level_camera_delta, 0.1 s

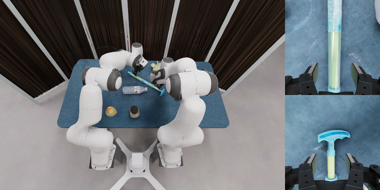R 188 1066 695, -1 100 0, -56 -1 -83, 46. L -24 1068 840, 1 100 0, -57 0 -82, 52. Camera 1162, 2 87 49, 100 -2 0

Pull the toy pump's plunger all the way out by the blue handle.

R494515502500502499501 L490515506500501501501
